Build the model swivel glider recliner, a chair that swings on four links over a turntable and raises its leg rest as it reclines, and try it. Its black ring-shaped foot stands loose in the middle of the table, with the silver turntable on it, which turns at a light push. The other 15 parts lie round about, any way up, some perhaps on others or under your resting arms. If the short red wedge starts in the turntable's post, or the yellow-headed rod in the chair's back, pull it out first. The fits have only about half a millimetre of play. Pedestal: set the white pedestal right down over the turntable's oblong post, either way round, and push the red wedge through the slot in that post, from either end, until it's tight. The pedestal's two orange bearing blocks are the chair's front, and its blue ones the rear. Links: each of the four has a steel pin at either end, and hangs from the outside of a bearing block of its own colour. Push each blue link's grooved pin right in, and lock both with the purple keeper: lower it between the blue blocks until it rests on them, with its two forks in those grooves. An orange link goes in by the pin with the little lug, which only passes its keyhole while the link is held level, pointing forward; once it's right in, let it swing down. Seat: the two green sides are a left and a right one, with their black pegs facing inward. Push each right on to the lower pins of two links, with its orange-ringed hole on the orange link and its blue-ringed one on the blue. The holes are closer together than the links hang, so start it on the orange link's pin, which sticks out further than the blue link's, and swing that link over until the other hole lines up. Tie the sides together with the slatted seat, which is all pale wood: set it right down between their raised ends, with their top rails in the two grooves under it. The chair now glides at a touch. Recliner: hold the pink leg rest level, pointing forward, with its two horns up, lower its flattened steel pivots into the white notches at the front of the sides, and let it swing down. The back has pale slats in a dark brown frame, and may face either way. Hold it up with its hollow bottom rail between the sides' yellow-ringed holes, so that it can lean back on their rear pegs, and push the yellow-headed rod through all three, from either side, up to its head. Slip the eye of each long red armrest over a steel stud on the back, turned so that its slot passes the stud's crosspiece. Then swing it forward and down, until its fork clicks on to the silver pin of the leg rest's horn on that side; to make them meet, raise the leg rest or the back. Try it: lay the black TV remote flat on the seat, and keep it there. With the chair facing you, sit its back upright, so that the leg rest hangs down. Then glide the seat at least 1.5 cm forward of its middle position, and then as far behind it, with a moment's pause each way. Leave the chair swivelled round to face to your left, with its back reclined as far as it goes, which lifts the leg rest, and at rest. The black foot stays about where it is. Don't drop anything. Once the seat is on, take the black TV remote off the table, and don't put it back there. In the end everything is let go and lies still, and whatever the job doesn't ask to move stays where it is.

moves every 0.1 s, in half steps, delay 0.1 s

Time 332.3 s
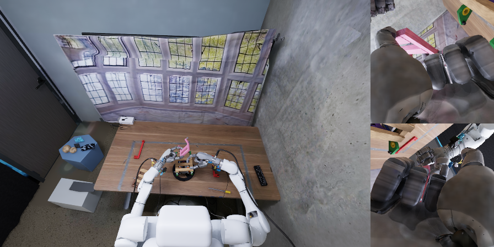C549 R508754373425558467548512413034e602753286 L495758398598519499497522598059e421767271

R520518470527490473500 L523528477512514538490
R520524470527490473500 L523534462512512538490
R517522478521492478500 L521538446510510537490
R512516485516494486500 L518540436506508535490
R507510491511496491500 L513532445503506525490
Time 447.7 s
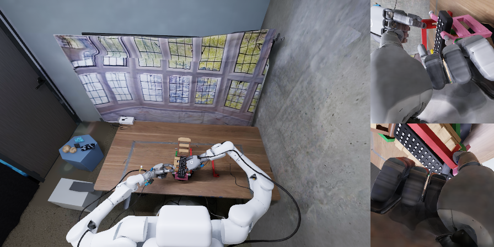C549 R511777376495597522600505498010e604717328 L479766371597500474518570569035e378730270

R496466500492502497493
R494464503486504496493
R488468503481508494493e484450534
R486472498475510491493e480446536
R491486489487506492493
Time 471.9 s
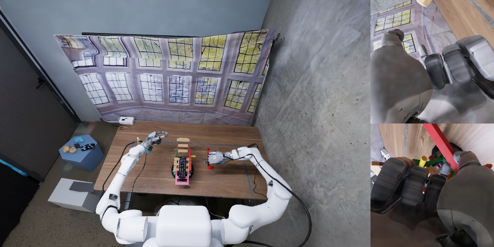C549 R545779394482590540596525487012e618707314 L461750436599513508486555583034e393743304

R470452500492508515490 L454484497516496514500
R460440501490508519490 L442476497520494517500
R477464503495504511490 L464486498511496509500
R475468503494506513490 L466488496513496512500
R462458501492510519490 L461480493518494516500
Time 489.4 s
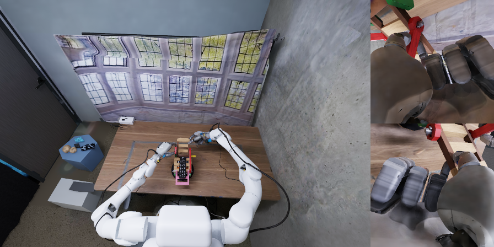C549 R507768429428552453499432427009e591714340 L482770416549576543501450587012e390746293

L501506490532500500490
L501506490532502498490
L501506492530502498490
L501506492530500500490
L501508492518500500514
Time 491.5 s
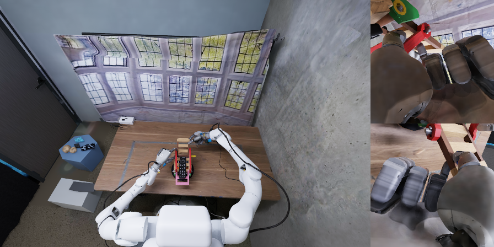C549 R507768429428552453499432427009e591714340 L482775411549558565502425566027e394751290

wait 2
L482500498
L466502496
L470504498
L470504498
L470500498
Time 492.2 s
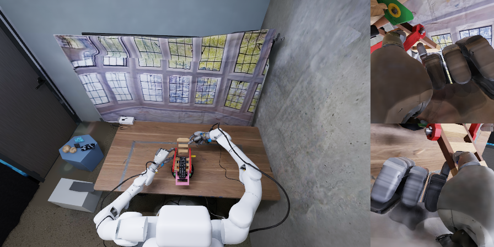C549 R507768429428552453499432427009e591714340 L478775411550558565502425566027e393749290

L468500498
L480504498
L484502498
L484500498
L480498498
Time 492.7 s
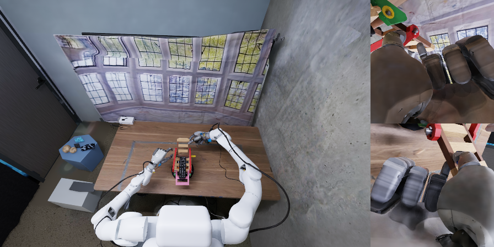C549 R507768429428552453499432427009e591714340 L474774411550558565502424566027e391747289

L480500498
L482500498
L486500498
L490502499
L494502497
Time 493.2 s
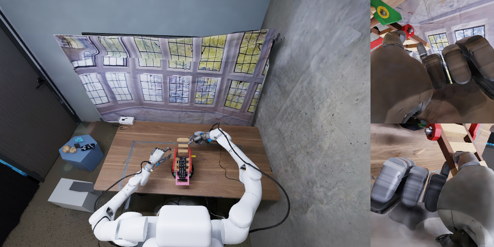C549 R507768429428552453499432427009e591714340 L470773410550558565502424565027e389745288

L496502498
L496502500
L498502500
hold
L502482486498512504507
L505462474497526508507
L504446470498534514500
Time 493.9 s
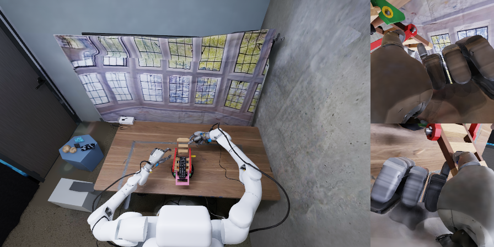C549 R507768429428552453499432427009e591714340 L471772408553560561506426567031e387743289

L501442472498538516500
L501446472500538516500
L499452476502536518500
L501464474501534522500
L503468474503532523500
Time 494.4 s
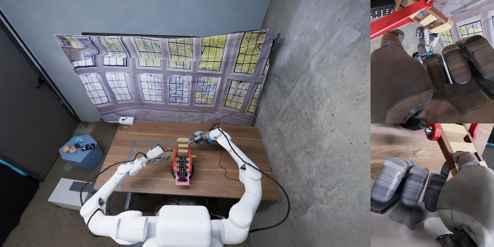C549 R507768429428552453499432427009e591714340 L473760398561570538541431560032e381730298

L503472476505532525500
L505474476505532527500
L505472478507530527500
L509472477507528525500
L509476475507528527500
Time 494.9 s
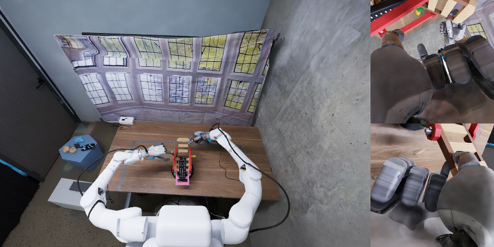C549 R507768429428552453499432427009e591714340 L474756390553581526567441545032e381723307

L511478475509528529500
L511476477511526529500
L513476475511526529500
L513480471513526530500
L515482472513524530500e504448537
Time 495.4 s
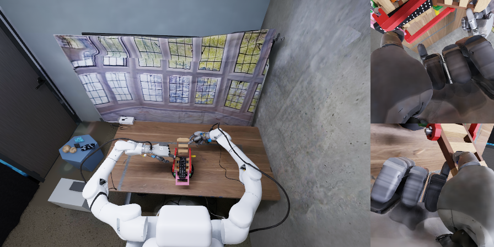C549 R507768429428552453499432427009e591714340 L475753382533592521590463522032e383715318

L513490471512522532500e504446533
L507496473514522534500
L509502473516522534500
L514506469516522532500
L513516473513520530500
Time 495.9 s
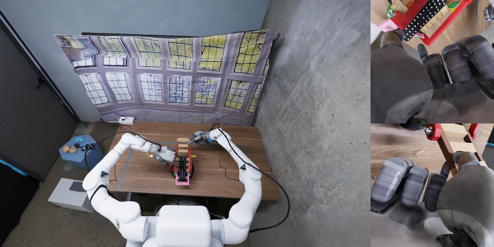C549 R507768429428552453499432427009e591714340 L477754376512596526599487504032e385707324

L512522481511516524500
L512522487508512519500e510476519
L509514491505508511500e505476513
L502510500503504504500
L501512506
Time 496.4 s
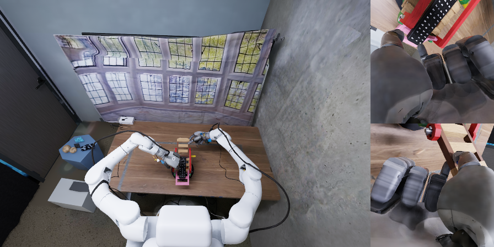C549 R507768429428552453499432427009e591714340 L478759372500595532600503494032e388702329

L501516506
L502516504
L502516504
L502516504e500490502
L502510502e498484502
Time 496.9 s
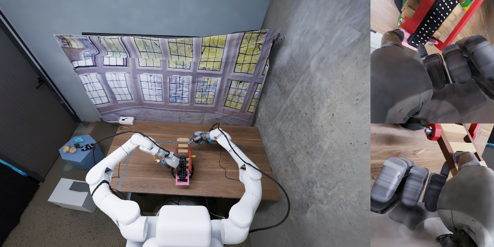C549 R507768429428552453499432427009e591714340 L479762373500595533600503493032e388703329

L498502504
hold
hold
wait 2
L497512506
L497522510502502502500
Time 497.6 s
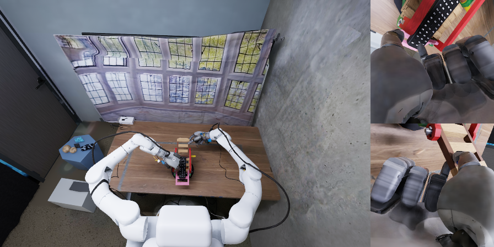C549 R507768429428552453499432427009e591714340 L478763374500594533600503493032e388702330

L497524510
L501518506
L501512506e502490504
L502512504e500486504
L499512508
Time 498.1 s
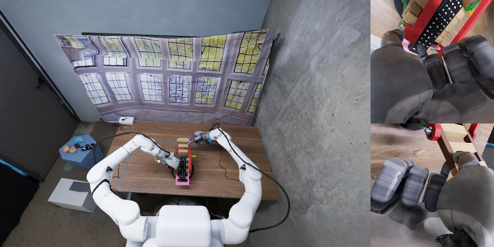C549 R507768429428552453499432427009e591714340 L478768375499594533600504492032e389703330

L497514508
L499514506
L502508502
L504504500e500492502
L502502502502500500466e500490502
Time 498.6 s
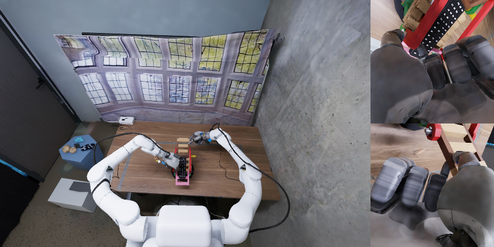C549 R507768429428552453499432427009e591714340 L478770376499594533600504492032e389702331

L500500502502500500466
L498498500500500500491
L498500502500500500493
L500500500500500500493
L500500500500500500493
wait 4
L506500501500496498493
L512500499498490496493
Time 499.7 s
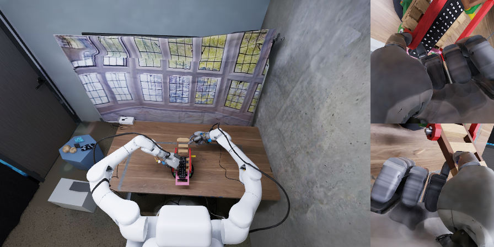C549 R507768429428552453499432427009e591714340 L478770377499594534600503493009e389701330

L514500498497486494493
L512500497497486494493
L504502498498492498493
L500504498
L498504500
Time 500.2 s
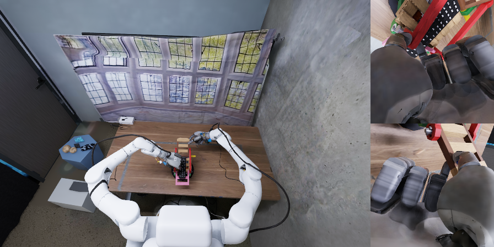C549 R507768429428552453499432427009e591714340 L481769377500595532600500501009e387702328

L498504500
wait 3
L498504498
L498506498502498498493
L498508498
L498506498502496498493
L500504500
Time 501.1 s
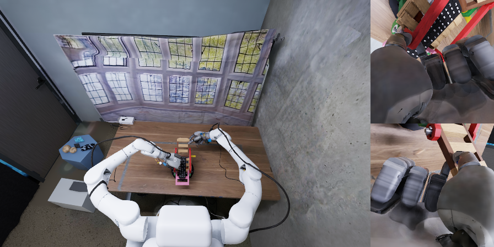C549 R507768429428552453499432427009e591714340 L481771376500594533600499503009e386702327

L500504500504500500493
L500504500
L500502500
L502506500506500499493
L502512498510500499493
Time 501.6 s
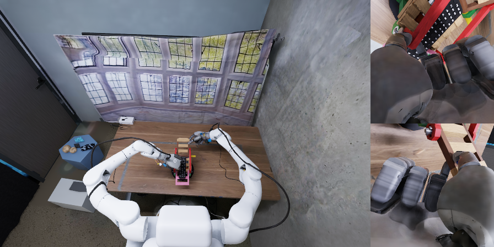C549 R507768429428552453499432427009e591714340 L481773376500593536600500503009e385703326

L500510498508500499493
hold
hold
hold
L502496500
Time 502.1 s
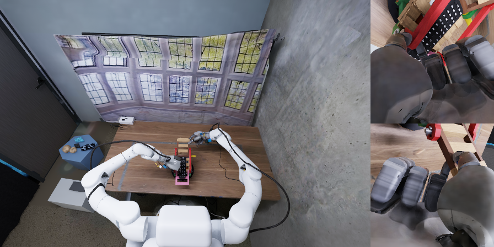C549 R507768429428552453499432427009e591714340 L481774376500592540600499503009e384704324

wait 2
L502502500502500500493
L502506500506500501493
L500510500506500501493
L500512500506500501493
L500508500
L500506500
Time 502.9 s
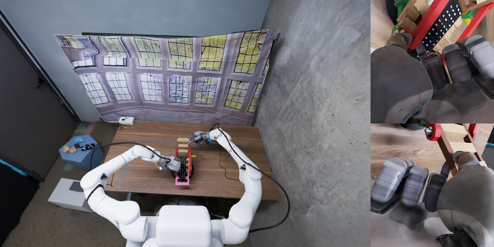C549 R507768429428552453499432427009e591714340 L481775376500590543600499502009e383704322

L498506500
L498506500
L498506500
L498506500
L498506500
L498506500
L498506500
L498506500
L498506500
L498506500
L498506500
L498504500
L500502500
L500504500500500500528
L500504500500500500528
L500502500500500502520
hold
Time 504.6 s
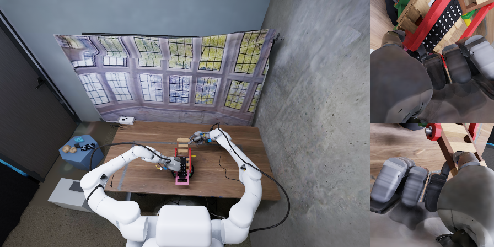C549 R507768429428552453499432427009e591714340 L481776376499590544600500503032e383704322

hold
hold
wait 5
L495472487
L491442473
L492418485497490494485
